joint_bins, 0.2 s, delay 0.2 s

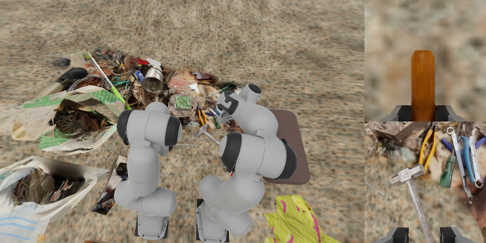R joints -50 6 38 -135 12 131 -8, 477 -226 199, -8 25 -97, 53 -81 -25, 28. L joints -9 21 2 -156 -16 177 -37, 376 146 20, 0 0 -100, 100 4 0, 19. Camera -118 13 1224, 48 2 -88, 7 -100 1

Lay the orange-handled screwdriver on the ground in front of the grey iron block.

128 128 128 128 128 128 128 91 128 128 128 128 127 128 128 47
